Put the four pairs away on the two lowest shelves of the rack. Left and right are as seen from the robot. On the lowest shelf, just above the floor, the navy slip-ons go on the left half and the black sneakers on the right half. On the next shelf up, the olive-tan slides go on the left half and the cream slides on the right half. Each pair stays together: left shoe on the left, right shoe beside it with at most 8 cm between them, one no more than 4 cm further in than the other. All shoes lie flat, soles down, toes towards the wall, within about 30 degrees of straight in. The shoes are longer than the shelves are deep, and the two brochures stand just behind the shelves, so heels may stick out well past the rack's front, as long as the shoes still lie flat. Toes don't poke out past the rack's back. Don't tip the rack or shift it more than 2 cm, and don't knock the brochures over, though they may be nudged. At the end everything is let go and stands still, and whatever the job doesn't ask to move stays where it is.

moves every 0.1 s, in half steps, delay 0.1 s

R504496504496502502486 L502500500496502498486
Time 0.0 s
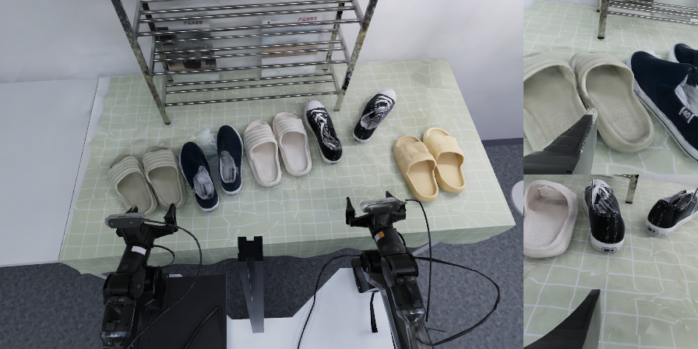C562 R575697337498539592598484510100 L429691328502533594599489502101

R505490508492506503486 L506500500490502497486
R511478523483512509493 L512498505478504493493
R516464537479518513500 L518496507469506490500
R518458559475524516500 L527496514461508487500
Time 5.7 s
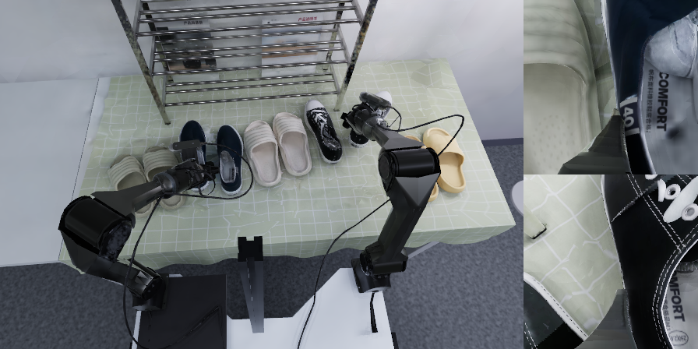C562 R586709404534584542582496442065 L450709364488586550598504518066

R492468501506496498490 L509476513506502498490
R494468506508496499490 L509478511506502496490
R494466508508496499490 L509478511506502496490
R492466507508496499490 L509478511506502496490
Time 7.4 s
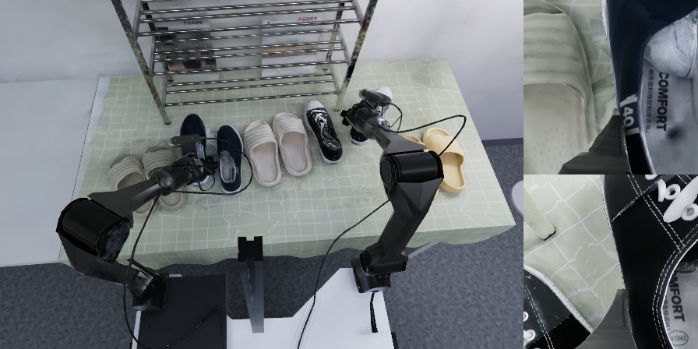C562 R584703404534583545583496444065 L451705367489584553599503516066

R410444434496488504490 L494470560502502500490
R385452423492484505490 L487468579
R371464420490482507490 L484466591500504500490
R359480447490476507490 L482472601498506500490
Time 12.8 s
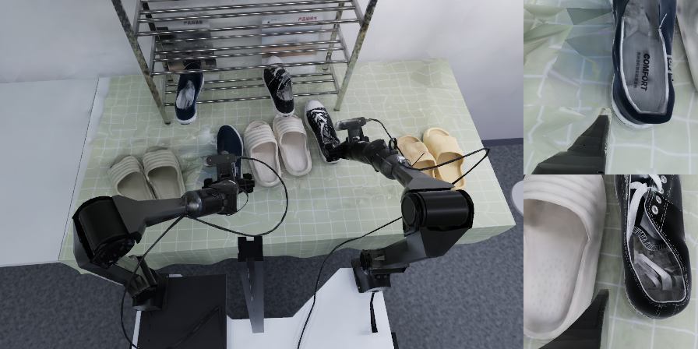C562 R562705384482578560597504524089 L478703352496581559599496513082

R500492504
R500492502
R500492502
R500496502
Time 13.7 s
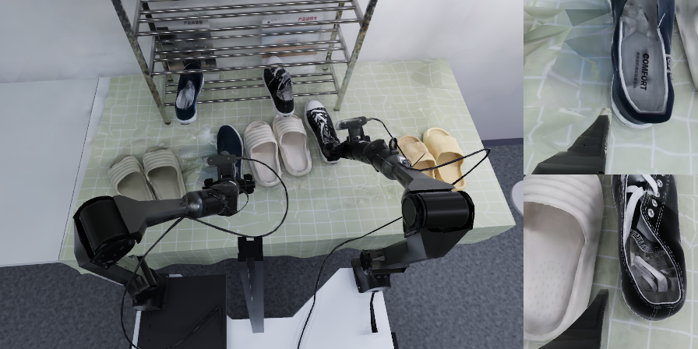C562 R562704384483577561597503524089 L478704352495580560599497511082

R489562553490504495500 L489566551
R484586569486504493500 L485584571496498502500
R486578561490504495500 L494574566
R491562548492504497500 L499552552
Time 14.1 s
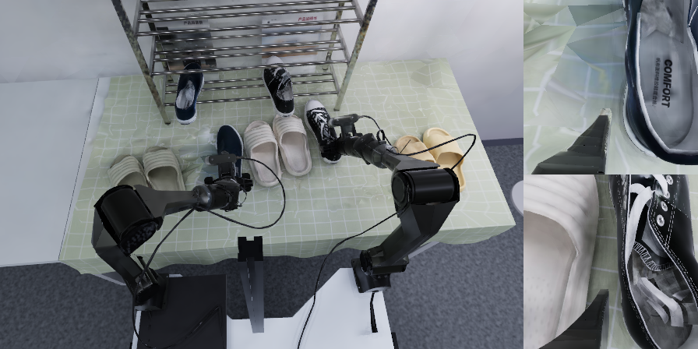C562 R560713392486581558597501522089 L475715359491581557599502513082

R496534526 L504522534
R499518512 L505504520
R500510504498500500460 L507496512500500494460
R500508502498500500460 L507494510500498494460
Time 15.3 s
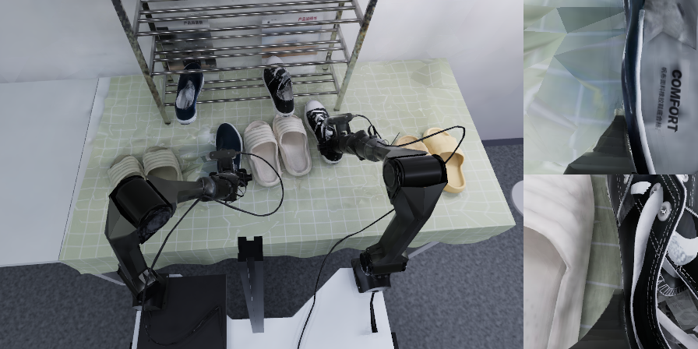C562 R560718395487582555597501522069 L475719366492582556599500514063

R508398468504496504490 L492406562512494505490
R504404492508498503490 L493418550510496503490
R504432506508502501490 L494446526506500500490
R503450510510502501490 L497466512
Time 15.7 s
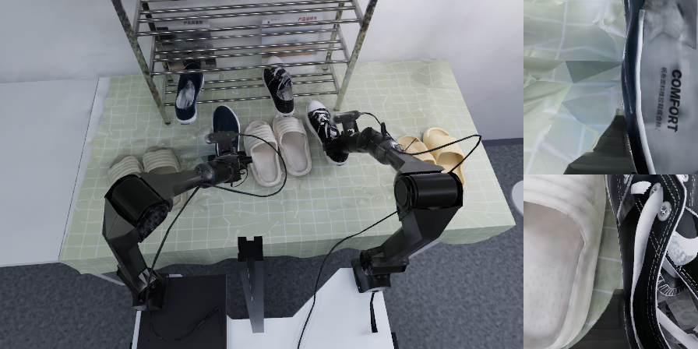C562 R560707389483584551597504526069 L474709376489580559599501517063

R505462512510502501490 L500474504
R503464512512502501490 L502474504
R503464514512502501490 L502474504506500498490
R505464514512502501490 L502474504506500498490
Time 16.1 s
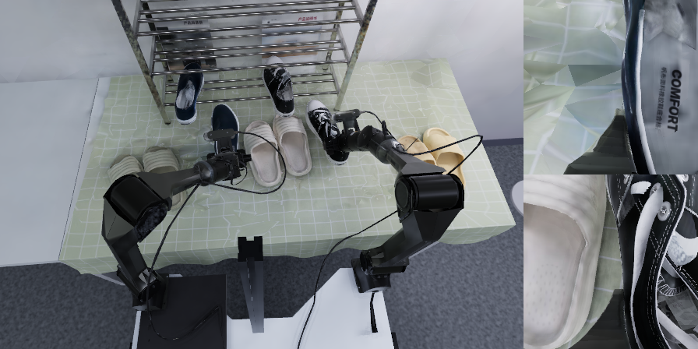C562 R560706389483584551597504525069 L473708376489580558599501517063

R503468512510502501490 L504478504
R503478510508502501490 L502484504
R502490506 L502492502
R502498504
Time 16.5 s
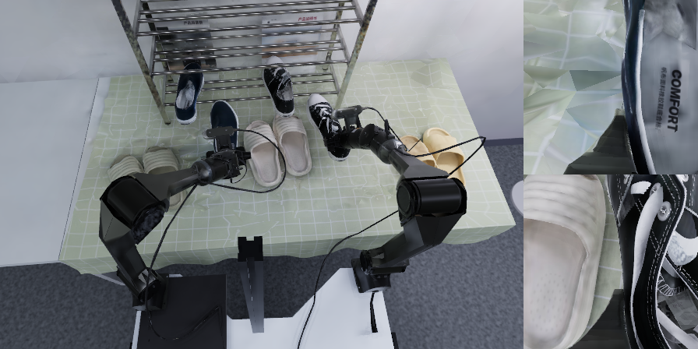C562 R561703390483582554597503525069 L473706376489579560598500518063

R502498502
hold
hold
hold
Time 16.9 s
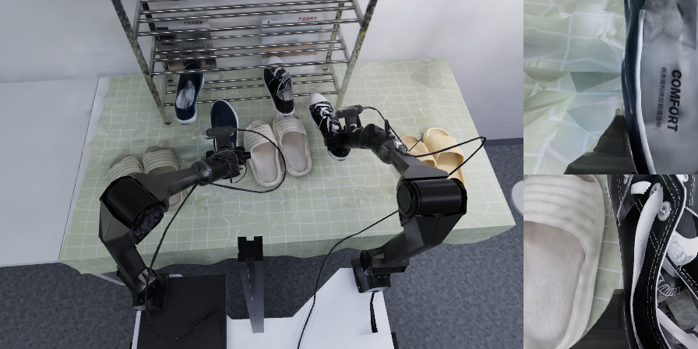C562 R561702390483582555597503525069 L473705377489579560598501517063

hold
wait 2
R496484506 L501488514
R491468511 L502478526
R477452549500504500490 L502464562
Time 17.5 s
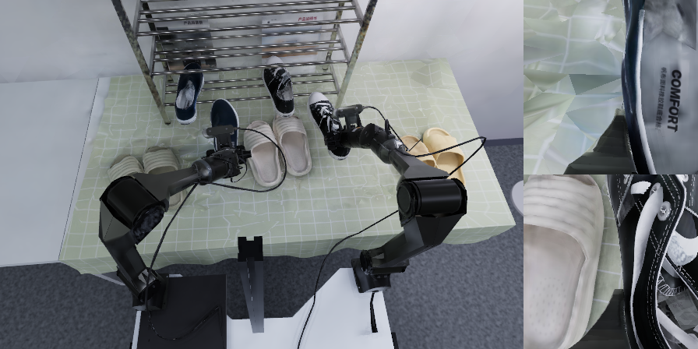C562 R561701391484581556597503524069 L474704378489579561599500517063

R465444584498508498490 L498460592498502502490
R457458615494512498490 L490472620494504502490
R456480629490518495490 L488484633490508501490
R457500634490522495490 L481498639490510501490
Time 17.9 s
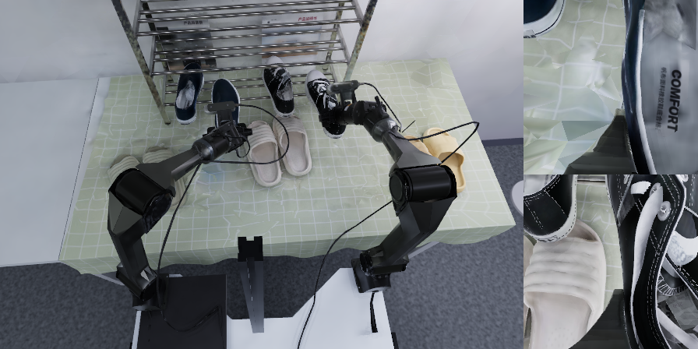C562 R556691407487580558598502519069 L474696394489578561599501516063

R455508633490524495490 L481504641492514499490
R460526620496524498490 L480514627494516498490
R463542606500522498490 L477524615498516498490
R478554563500514496490 L487536571500512496490
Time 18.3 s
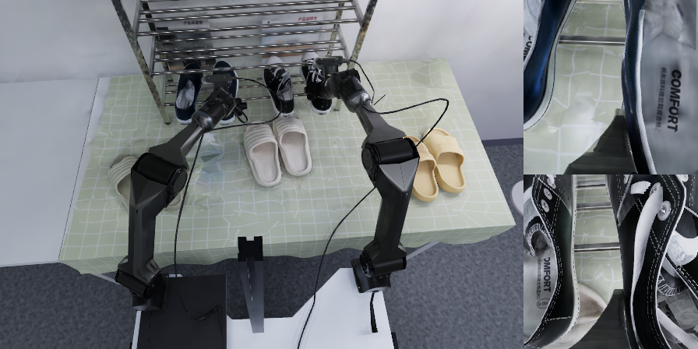C562 R548693433495581558600503505069 L469697419492581558600503509063

R490558527498508496490 L498544536500506496490
R498538504 L507530514502502494490
R498514504 L515512511504502492490
R498504504502500496517 L515506511506504492520
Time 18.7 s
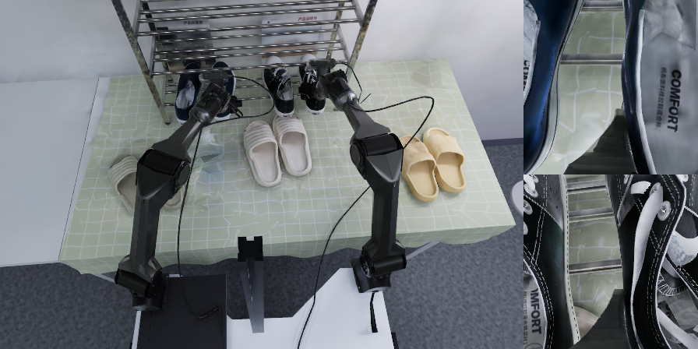C562 R547700435498582557600502501069 L466702422492582556600504508063

R498504502500500496517 L513504511504502494520
R498506502500498496514 L513504509504502494516
R500516494 L510512503
R501524490492500496500 L506516498
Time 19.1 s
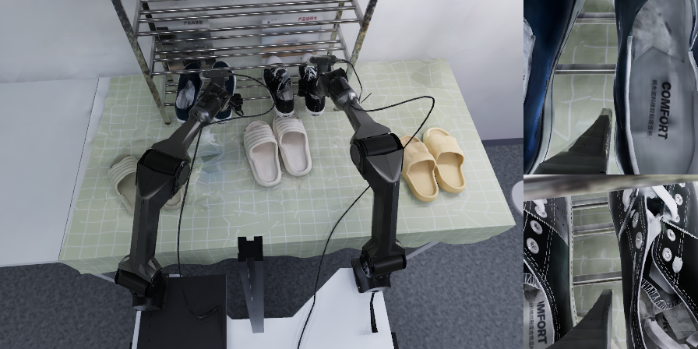C562 R546697437498580560600502501085 L467700424494580560600502507082

R501522490494500498500 L504518496
R503522490494500498500 L502516496
R503520492494500498500 L502514496
R502512496 L502512496
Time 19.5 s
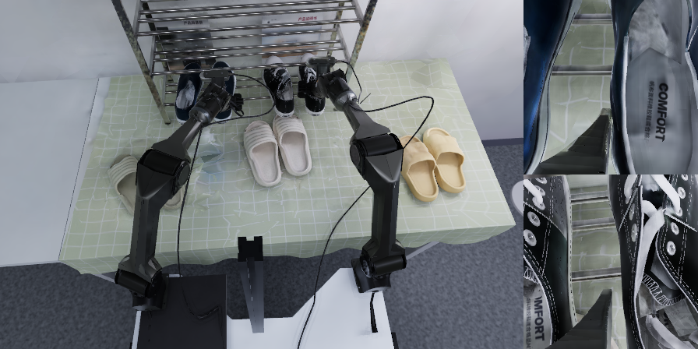C562 R546699437498580559600501502085 L468700424495580560600501507082

R500508496 L500512498
R500508496 L500508498
R500508496 L500504498
R500506498
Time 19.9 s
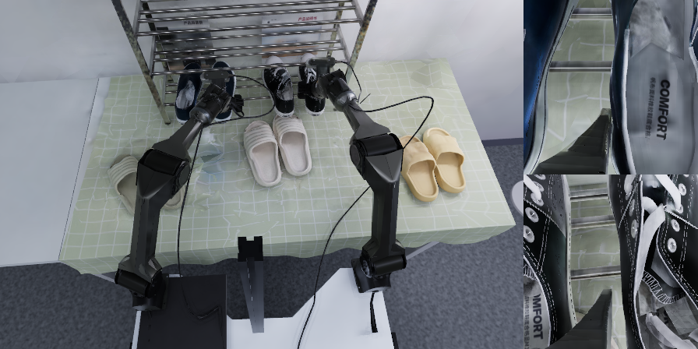C562 R546699436499581559600500502085 L468702424495581559600501507082

R500504500
hold
hold
hold
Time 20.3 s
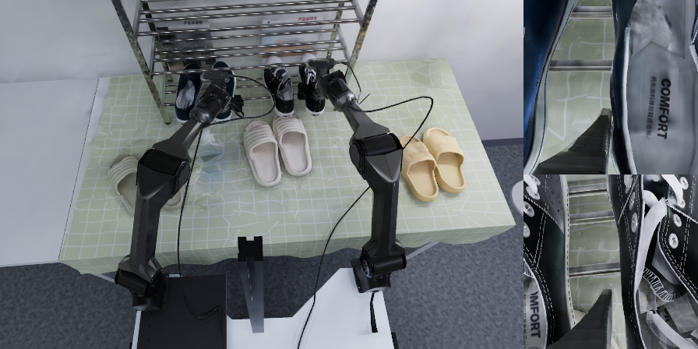C562 R546700436499581558600500502085 L468702424495581558600501507082

hold
R501492488500500500516 L503492480500500500519
R500488476500500500516 L504484462500500500519
R501476448500500502508 L503472426502504494509
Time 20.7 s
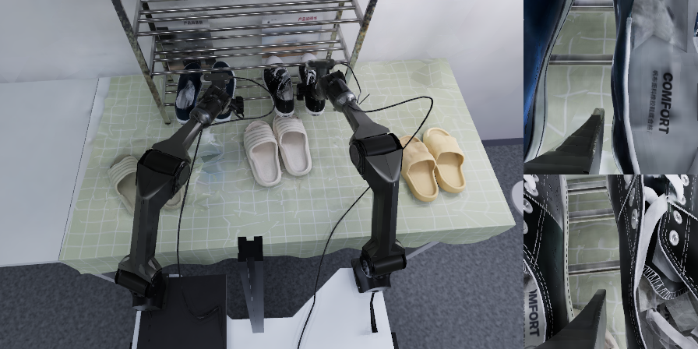C562 R547701435499582557600500502096 L468703422495582557600502507096

R501458428 L500458402505508486500
R494458411509492509500 L489470391510514475500
R488466403515486515500 L481488391512516465500
R477486396519480521500 L475508384518514463500
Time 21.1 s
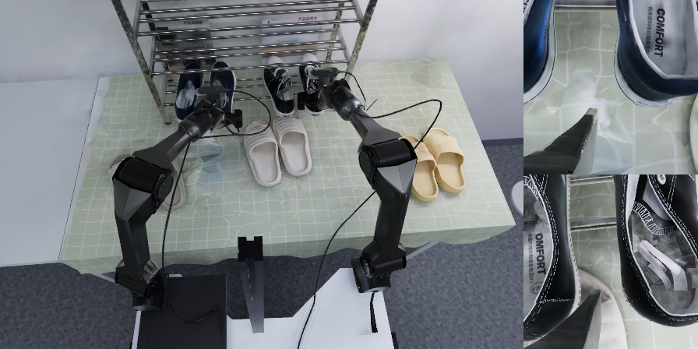C562 R547698421497583556600501503100 L468700404505582557600493502100

R469498396523478523500 L461516383524506465500
R463504395525480522500 L460516377532494474500
R460506397529484518500 L465510386533488482500
R472496436523492511500 L469500422529486492500
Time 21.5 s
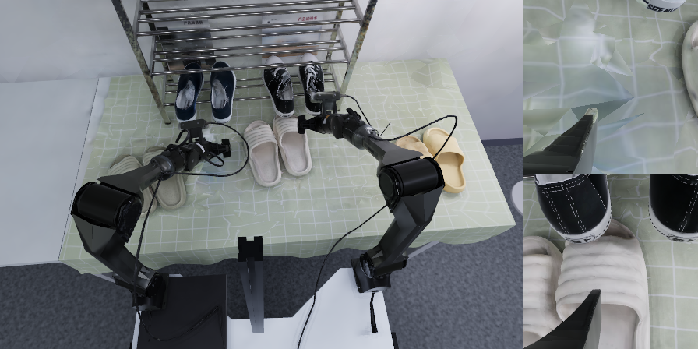C562 R543701401482577561598512515100 L462705381522574564597474497100

R476496438524496508500 L461498417526480504500
R475500424526496508500 L452498397525474510500
R474508402526498504500 L434502376523468515500
R477510394526500500500 L416502372521464519500
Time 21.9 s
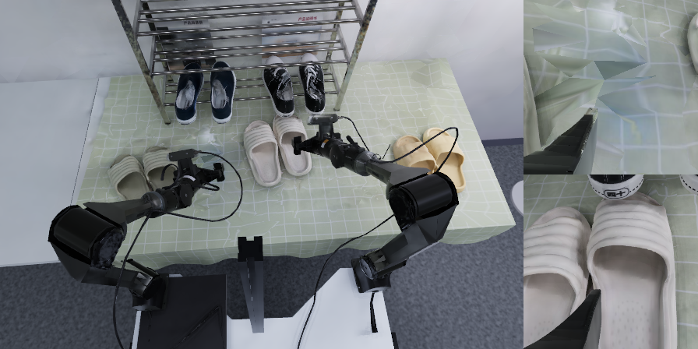C562 R537704386475570567597514522100 L457707363515564575596473504100

R488512405524504494500 L403502382515462523500
R495514416523506491500 L395504389510462525500
R503514446517508491500 L407508418503468522500
R508514470511508491500 L423512445499474518500
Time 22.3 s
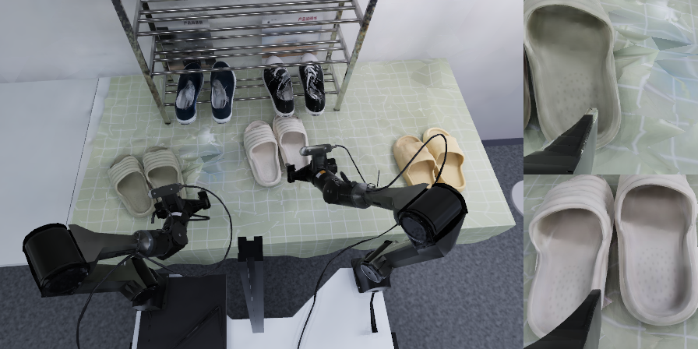C562 R533708369476564573597509524100 L443708343493559581596484521100

R508504493508508495500 L458508473497486512500
R510502501504506496500 L481502489500494506500
R510502503502504496500 L492500497
R510502503 L496498500
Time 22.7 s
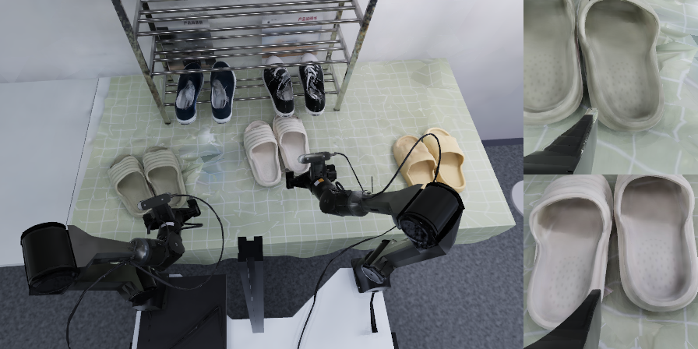C562 R533709366479562576597507522100 L436709338482559579595489529100

R508502503
R508502503
R508500503
R506500500
